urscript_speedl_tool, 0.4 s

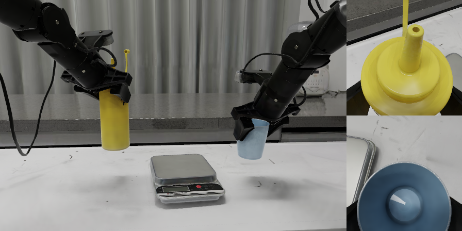R 182 169 599, -22 82 53, 93 0 37, 71. L -135 84 601, 31 61 73, 91 1 -40, 62. Camera 291, 0 21 98, 100 0 0

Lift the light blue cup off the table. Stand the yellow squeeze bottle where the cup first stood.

speedl(in_tool([0.000, 0.000, 0.000, 0.00, 0.00, 0.00]), a=5) # right
rq_move(84) # right
speedl(in_tool([-0.089, -0.088, -0.040, 0.22, 0.00, -0.19]), a=5) # left
rq_move(119) # left
